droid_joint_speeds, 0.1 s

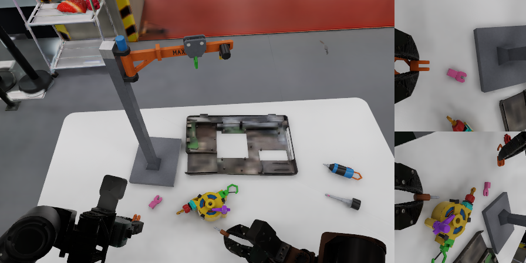R joints -29 -62 70 -128 -48 27 -12, 335 -48 49, 44 61 -66, 83 -55 4, 11. L joints -12 56 -23 -123 106 61 59, 368 222 63, 38 -11 -92, -26 -97 1, 17. Camera 144 -2 845, 56 5 -82, 1 -100 -5

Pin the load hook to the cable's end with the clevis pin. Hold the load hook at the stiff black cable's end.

[0.39, 0.56, 0.03, -0.01, -0.05, -0.06, -1.18, 1.00, -0.46, -0.17, -0.27, 0.07, -0.42, 0.58, -0.59, 1.00]
